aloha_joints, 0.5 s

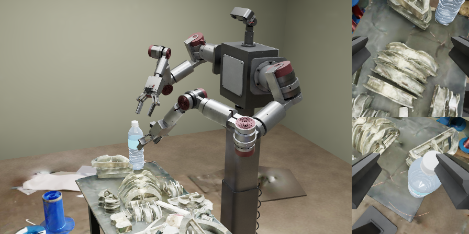R joints 152 -80 -98 -102 34 117 7, 455 -124 307, 50 40 -77, 62 -78 -1, 57. L joints 22 55 -28 -88 -75 57 4, 518 146 253, 28 -62 -73, -91 -42 0, 81. Camera 938 1679 966, -32 -88 -34, -94 34 0
[0.391, 0.958, -0.494, -1.536, -1.318, 0.991, 0.062, 0.98, 2.653, -1.401, -1.714, -1.778, 0.590, 2.042, 0.123, 0.70]

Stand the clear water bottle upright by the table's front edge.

[0.391, 0.958, -0.494, -1.536, -1.318, 0.991, 0.062, 1.00, 2.631, -1.315, -1.657, -1.786, 0.655, 2.062, 0.069, 0.71]
